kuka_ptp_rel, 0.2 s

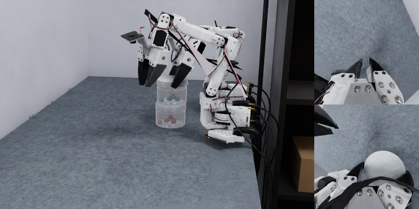R joints -55 -39 38 58 -119, 129 30 118, 36 40 -84, 36 -90 -27, 89. L joints -17 -21 1 94 -51, 184 151 155, 27 3 -96, 73 -66 18, 21. Camera -4 1124 389, 15 -95 -28, -99 -16 0

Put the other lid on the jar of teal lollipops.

R: PTP_REL {A1 0.01, A2 -2.52, A3 3.76, A4 -3.03, A5 -0.25}
R: GRIP(83.6)
L: GRIP(19.9)
